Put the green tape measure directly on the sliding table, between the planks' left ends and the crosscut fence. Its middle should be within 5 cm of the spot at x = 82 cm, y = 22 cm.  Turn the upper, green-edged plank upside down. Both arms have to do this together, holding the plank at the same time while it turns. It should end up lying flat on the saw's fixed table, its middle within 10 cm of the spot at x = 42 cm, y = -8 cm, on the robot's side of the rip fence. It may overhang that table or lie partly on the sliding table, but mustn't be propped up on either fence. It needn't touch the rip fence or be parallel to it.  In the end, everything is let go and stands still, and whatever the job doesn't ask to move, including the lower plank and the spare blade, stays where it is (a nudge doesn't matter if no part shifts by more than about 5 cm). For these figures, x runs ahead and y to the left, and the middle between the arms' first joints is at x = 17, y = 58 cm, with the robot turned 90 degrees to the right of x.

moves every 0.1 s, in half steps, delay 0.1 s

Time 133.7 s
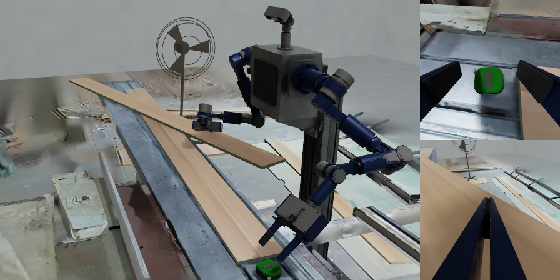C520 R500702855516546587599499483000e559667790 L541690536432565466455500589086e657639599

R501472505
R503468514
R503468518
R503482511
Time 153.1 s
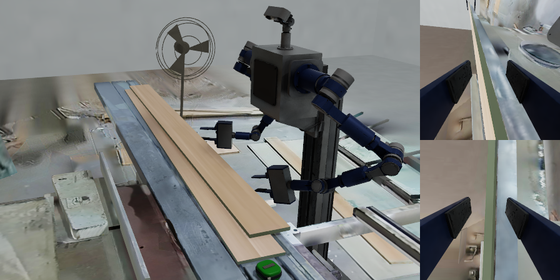C520 R482707858402500518501600503053e595646836 L545706690431527566522596483053e655650610

R457498621503504499500 L476498556510502511500
R457498621502506501500 L476498556508500510500
R456500619502508501500 L476498556508498510500
R456500619500512500500 L475500557508496510500
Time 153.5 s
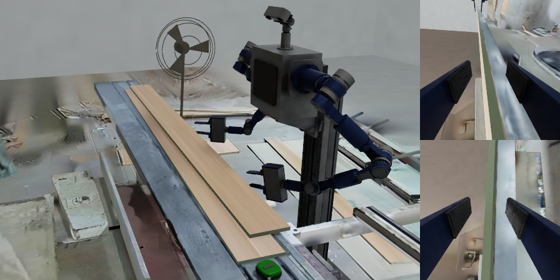C520 R473707885402500522501600504053e584647848 L540706702430518569515598490053e650656621

R455498620500518500500 L475502557507492511500
R454500622498520499500 L476502556505488510500
R454500619497524501500 L476502556506484509500
R454500619497528501500 L476504556506480509500
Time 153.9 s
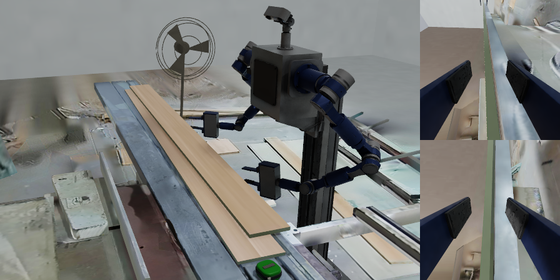C520 R464707912407501536502600503053e571651854 L535707715424509565507600494053e647659639

R459500599497524501500 L478502545505482508500
R467498578497520501500 L481502535506486506500
R480500553497512501500 L488502523504492505500
R486500531499508502500 L493502515501494503500
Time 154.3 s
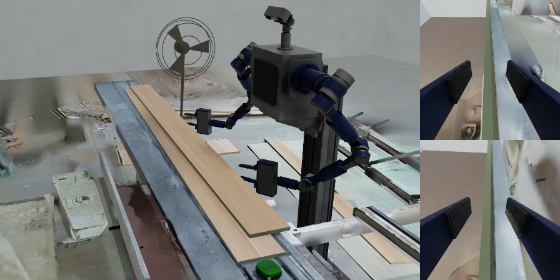C520 R457708932414502551502600500053e557654856 L531708724417502556502600498053e644658658

R492498516 L496500507
R496500502
hold
hold
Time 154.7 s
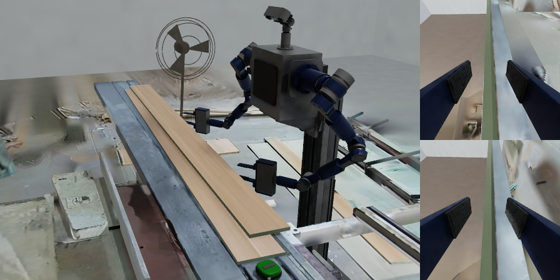C520 R455707935416501554501600500053e553655856 L530708726416501554500600498053e642658661

R479498492 L479498492
R458498481 L456496483
R456498483 L456496483
R462498486 L462498486
R474500489 L475500492
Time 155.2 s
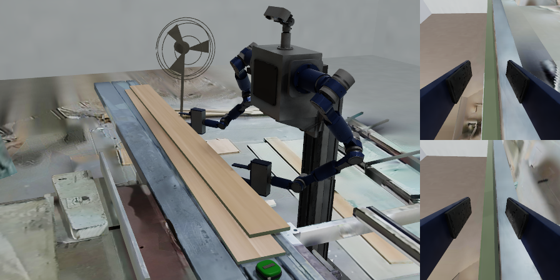C520 R448707932416501554501600500053e550656855 L522707723416501554500600499053e639660660

R485500493 L485500493
R492500498 L493500496
hold
hold
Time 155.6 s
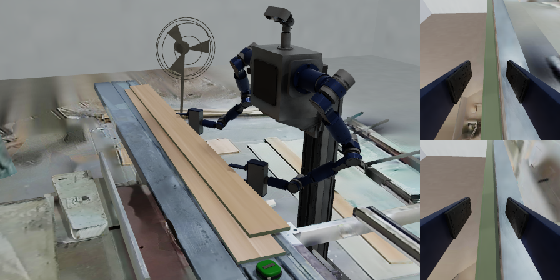C520 R445707931416501554501600500053e548656854 L519707722416500554500600499053e637661659

hold
hold
R500500500500500500460 L500500500500502500460
R500500500500500500460 L500500500500502500460
R500500500500500500471 L500500500500500500471
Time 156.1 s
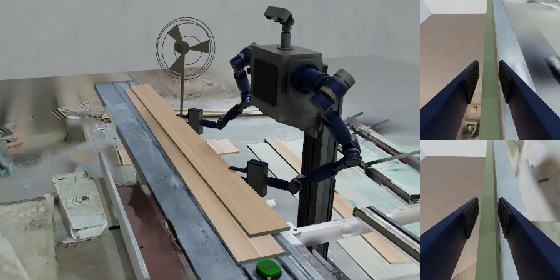C520 R445707931416501554501600500023e548656854 L520707722416501554500600499023e637661658

R500500500500500500483 L499498502500500500483
R500500500500500500486 L500500500500500500486
R500500500500500500486 L500500500500500500486
R500500500500500500486 L500500500500500500486
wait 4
R501498498499500497490 L500498500
R501496498500500496490 L500494500502500497490
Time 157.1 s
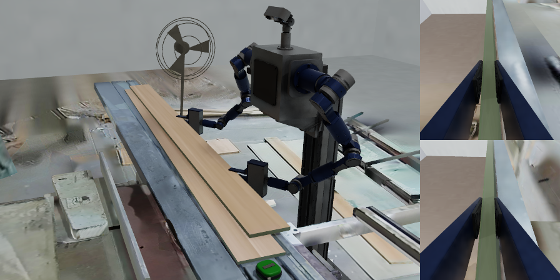C520 R445707931416501554501600500015e549656854 L520707722416501554500600499015e637661658

R501492498501500494490 L499492497502500492490
R500488496502500492490 L501490494502500492490
R500486493504500489490 L501486494503500490490
R499482490506500487490 L500480493506500487490
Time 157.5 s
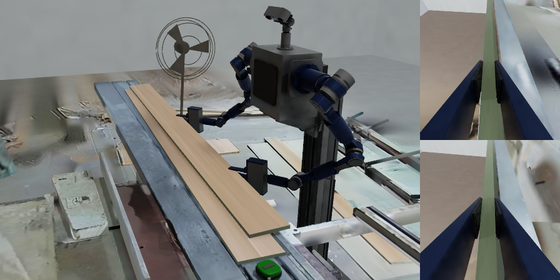C520 R445705931416505554507600502015e554655855 L519705721416504554506600501015e640661657

R500476488506500483490 L500476488505500484490
R501470487505500480490 L501472487507500481490
R500466481506500478490 L498466480506500478490
R497464475506500478490 L494462475506502478490
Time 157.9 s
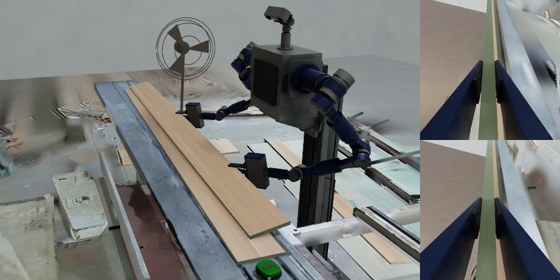C520 R445700928417514554521598507015e563654854 L519700719417514555520598506015e644660651

R495462466506500478490 L489456468506502478490
R494460464506500478490 L487450464505500480490
R492460460503502479490 L484450460504502481490
R488458458503502479490 L481448458504502481490
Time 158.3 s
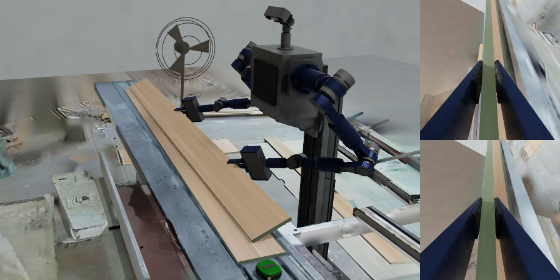C520 R443693921421526556539591514015e568656848 L518692711422527556540591512015e642662635

R487460455502502480490 L475444452503502483490
R488458451500502484490 L473446448502504485490
R486460445502502485490 L470448442501504487490
R485460440503502483490 L470448438501504487490e436502443
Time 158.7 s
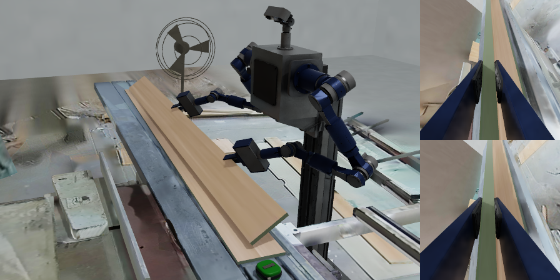C520 R440685911427537557555582518015e565662840 L513683701428538558556581516015e630665617

R486466438501504482490 L471452436501504487490e439496447
R487468436502504485490 L469456435501502487490
R487472436501502487490e467504501 L469460435500504488490
R488474439500502488490e467500508 L471464436502504489490
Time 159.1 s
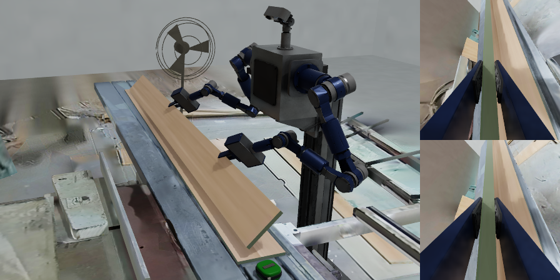C520 R437679898434545560567571521015e556666834 L508675687435546560567572518016e616663603

R487476441502502489490 L472468439501502491490e452462429
R488478442501504491490 L473470440501504491490e457456432
R491480445501504491490 L476474443502504492490
R490482447501504491490e457502493 L475474445501502494490
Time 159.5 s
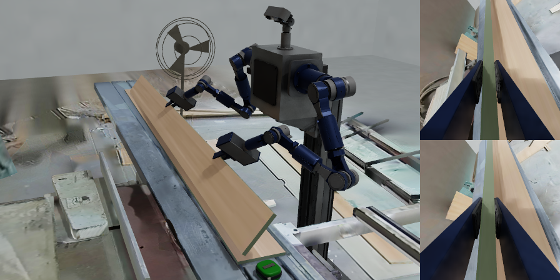C520 R434676885439551561575563522015e547667833 L502670673441552562575563520016e605654587

R492482451500504493490e459500491 L479476450501502494490
R494482452500502493490 L480476453500504496490
R496484453502502492490 L482476452501504494490e476428439
R496484453502502492490 L487478452500502493490e480426444
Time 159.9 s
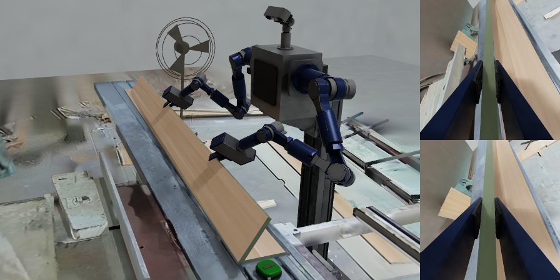C520 R433673874445555562581555523015e537667830 L498667662446555563581555522015e600642574

R498482452501502491490 L490478454501502491490
R500484453502502489490 L493478454502502492490
R501484452502502489490 L496480453503502490490
R504484451503502488490 L500482453502502489490
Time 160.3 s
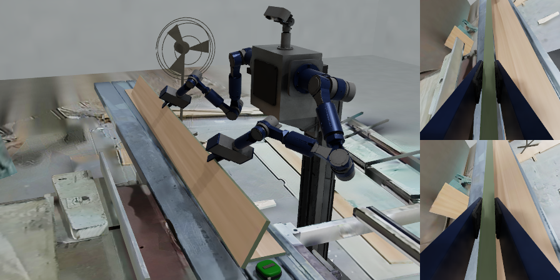C520 R432671864450559564586545525015e528667826 L497664651451558565586546524015e597628565

R507484453504502489490 L506482455502502489490
R509484454504500489490 L511482458504502489490
R513486454504500486490 L518482459504500486490
R516488454506500483490e468492464 L522484460505500484490
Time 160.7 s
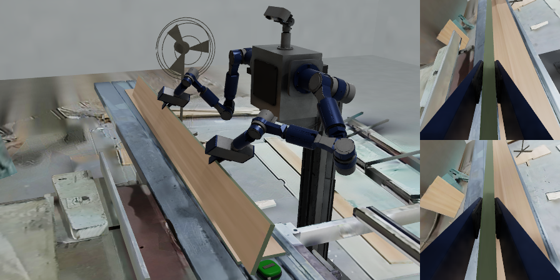C520 R433668853457562566590534527015e519665820 L499661641458562566590534526015e598618560

R520488451505498480490e467492462 L530486458506500483490
R525490447505498480490 L539486456507500481490
R531490437508498475490 L546488446507498476490e524472491
R533490429509496470490 L552490438509498473490e524474491
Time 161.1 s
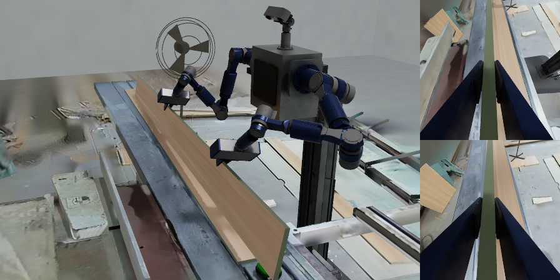C520 R437667844465565568594519530015e512663814 L506658632466564569594519529015e601612558

R537492424510496468490 L556492434511498470490
R539496421510496468490 L558494430511498470490
R539498416511496467490 L558496427511498470490
R540500414512496468490 L558498427511496470490
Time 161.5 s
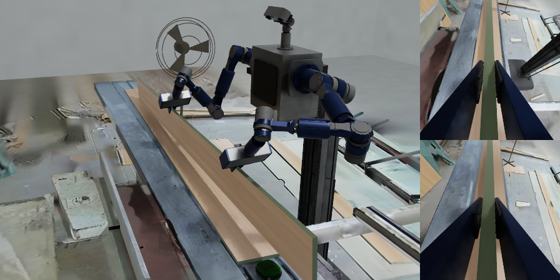C520 R446666825481565573594490533015e505659802 L520657615481565574594491533015e606605556

R543504421512496468490 L564504433512496468490
R544508426511494467490e512490426 L567508440512496468490e503504502
R548512436512494465490e526494427 L572512450514496469490e509506501
R553516443512494465490 L580518457515494467490
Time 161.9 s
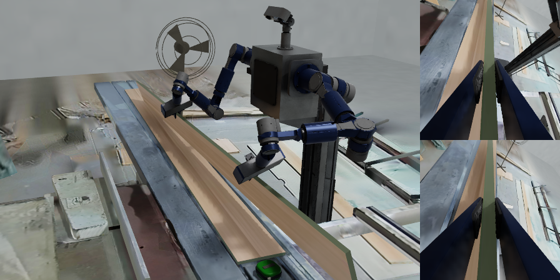C520 R455667808494561579586464535015e504656788 L534658601494561579587465534015e607602556

R557518452512494465490 L588520471515494467490
R559522461512492465490 L591524480515494467490
R559526468512492465490e551506454 L590526487515492467490
R559528472512494465490e559506449 L590528491515492467490
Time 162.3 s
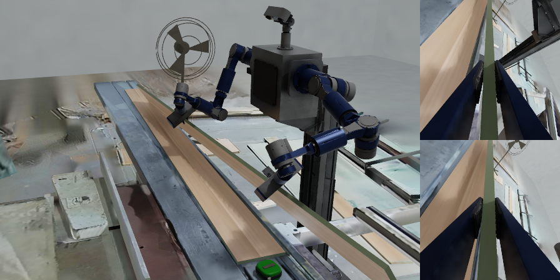C520 R466671799504553585574441533015e509655780 L552664594503553585575443533015e611600555

R547528477510494471490 L573526495512494472490
R535526484508494475490 L555524498510496476490
R522520490506498483490 L531524500509498482490e499538506
R513518494504498486490e520496475 L512526500507498488490
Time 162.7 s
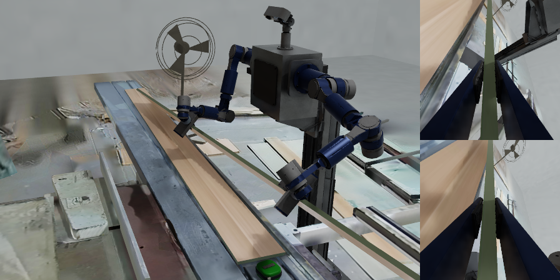C520 R473677794509544589561427530015e517656773 L566670592508545589563428530015e612601556

R507514497502498489490e522496476 L506518501505498491490
R507510497501500491490 L503510502504498493490
R507504500501502494490 L502506501
R506502501
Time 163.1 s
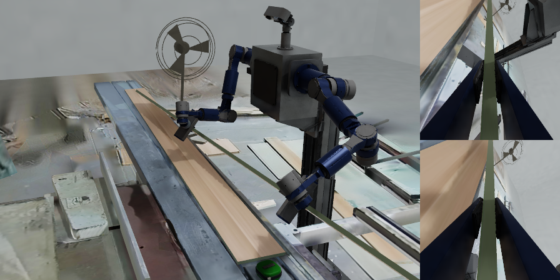C520 R473679794510541591557423529015e519655770 L567673592510541591558424528015e611608557

R506500501
R507500500
R507500500
R507500500
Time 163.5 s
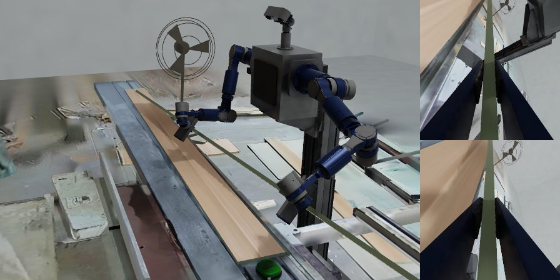C520 R473679794510541591557423529015e519655770 L567673593510541591558424528015e611608557

R504500500
hold
R499510497498500499507 L494510499500500500507
R494518494 L491520495
R486524492 L485526493
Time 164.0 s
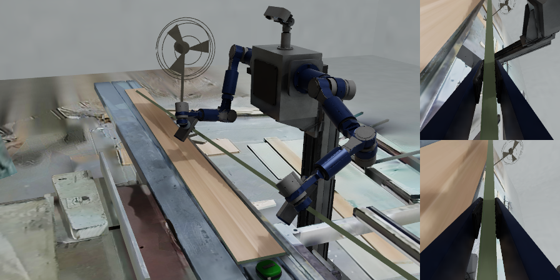C520 R473680794510541591555422529016e518654769 L567674592510540591557423528015e610610557

R485530491499500502507 L482530491
R483534490 L482534491499502502507
R483538490500502504507 L484536492
R485538491 L484538492500502504507
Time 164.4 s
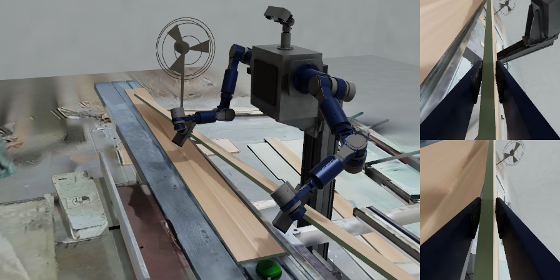C520 R470686792510540591554421529021e516652767 L563680591510540591556422528020e604617559

R486538492500502504507 L485538493
R490536494 L487536494499502502507
R492536493500502504507 L490534494
R494530494 L493530496501500503507
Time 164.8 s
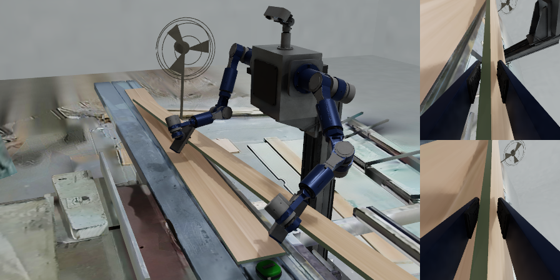C520 R467694791510540591553421529027e513649765 L561688589510540591557422528024e596623562

R496524495500502504507 L494524499
R498522496499502506500 L496520500501502503507
R499520497500502504507 L497518498
R501514498 L497512498
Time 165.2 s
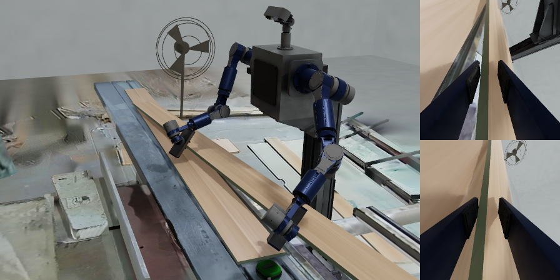C520 R466700790509541591554421530030e511647764 L560694588510540591557423528026e589626565

R499510497 L497508501e491506506
R501506498 L497504501e502506504
R500502500499504506500
R501502498500504504500 Le508498495
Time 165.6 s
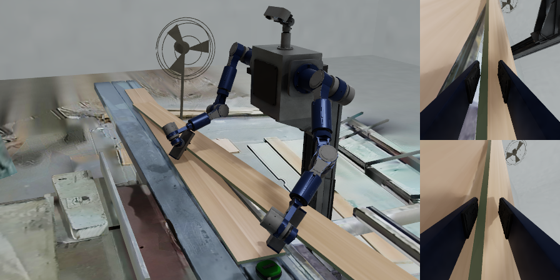C520 R466701790510541591553421530031e509646763 L560695588510540591557423528027e585627567

Le509498496
Le509498496
Le509498496
Le509498496
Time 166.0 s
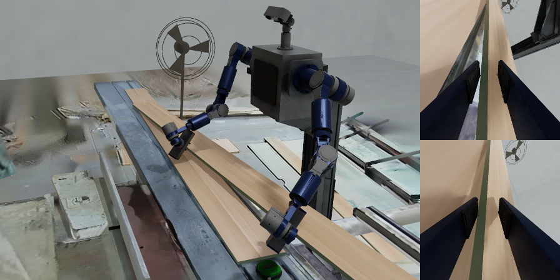C520 R466701790510540591554421529030e509646763 L560695588510540591557423528027e585627567

R492490498498500503514 L494490499499500502517e508496495
R486480496499500502513 L487482494499500502517e503492495
R475468494499500502500 L476468493497500501505
R464456494497500505500 L465454493496500502500
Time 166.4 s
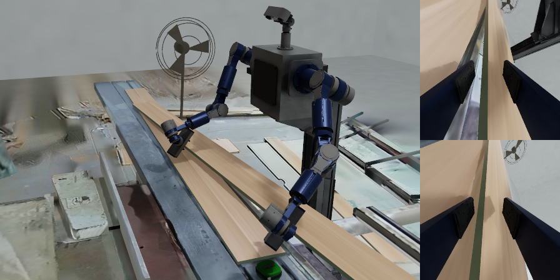C520 R464698789510541590557423529043e509646763 L557692588510541591560425528043e587625566

R463460511490500520500 L465464516491504518500
R469468528485502533500 L469478533485508533500
R472472542481502542500 L478484545481510542500
R471472548477502549500 L476486548478510548500
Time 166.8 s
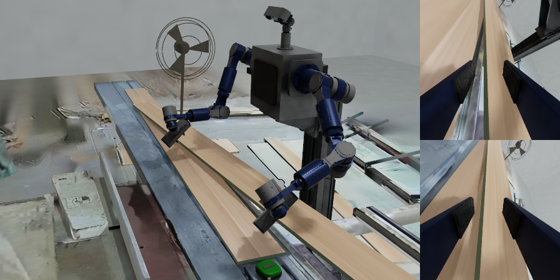C520 R457689792503551586571439534043e512650768 L549685593505550586575441530043e599622562

R470470550477502549500 L476486551478510548500e583486498
R470472550477502549500 L473486552478510548500e571494506
R470472550479502550500 L471486552478510548500
R468470549479502550500 L475490553479510546500
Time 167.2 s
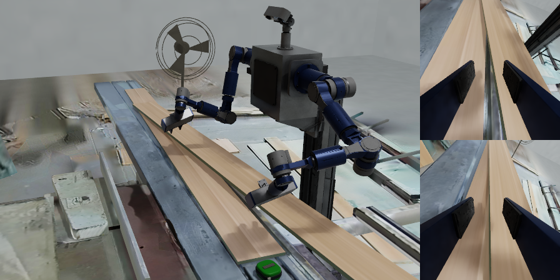C520 R450682803482562576589477540043e520660779 L542681604489563577594481529043e617619562

R468470549477502549500 L473488552478510548500
R468472549477500549500 L472488553478510548500
R469472547479494550500 L471486552478510548500
R473474545479490550500 L470486554480510549500e545556546
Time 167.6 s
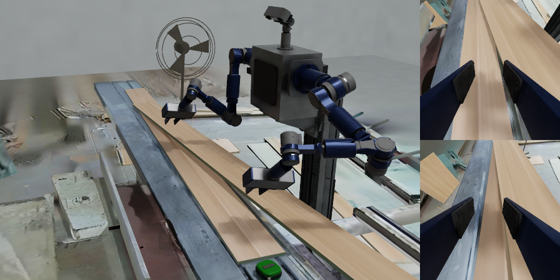C520 R443676813458563565590521538043e529666792 L535678615470568567595523519043e629622566

R475480541481484547500 L469484556479508550500e544562555
R476484537485480547500 L466484557481504551500
R480492530490470543500 L465484563485500552500
R485498521495462539500 L463484564487498553500
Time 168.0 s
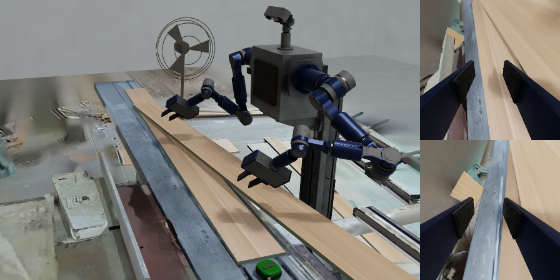C520 R437672822428550549569558542043e546668815 L527674628448561559579561506043e639634578

R498504520497456536500 L465488570493486550500
R507512516498452531500 L466490575503476549500
R530522520492452525500e621388617 L496498580504466544500
R549524527485452521500e630392560 L524504584506458536500
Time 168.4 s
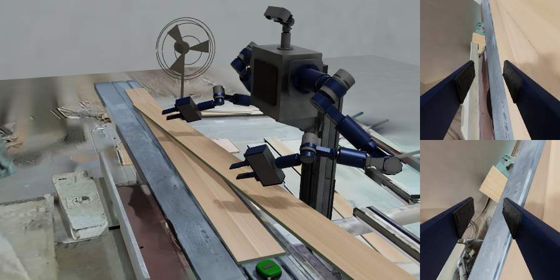C520 R437672826406528519534577554043e570654848 L520672644421537549547588509043e653645604

R583534541472458511500 L564510580501456526500
R604538551464462502500 L600518574491456518500
R616538556462464498500 L616522570487458511500
R617534554458468496500 L625522568484460507500e549422511
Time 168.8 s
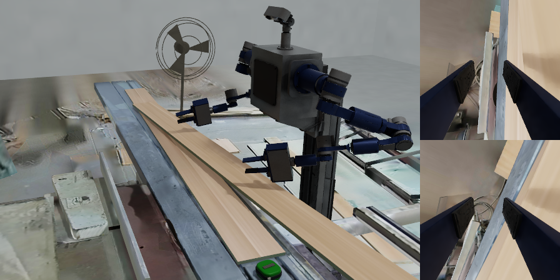C520 R455678834404520482511591540043e594634854 L534674661404520519523596514043e674634637

R619534555457470493500 L628520570484460507500e532440564
R617534554458468496500 L620514568483462509500
R607548525465474500500 L602540552483468513500
R595564494469480505500 L587562541483472516500e460538593
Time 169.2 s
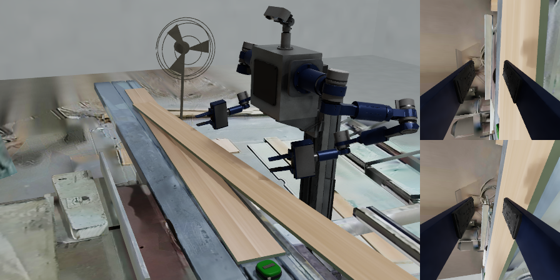C520 R481687845412513455509599511043e598631853 L561680675402515489514599505043e679625646

R565562469483490509500e471564466 L544574512489484514500e452556564
R533556457494500510500e482562449 L507578492494496513500
R518538462498500508500 L494554487498500511500
R512526479500500504500 L497534493500500507500
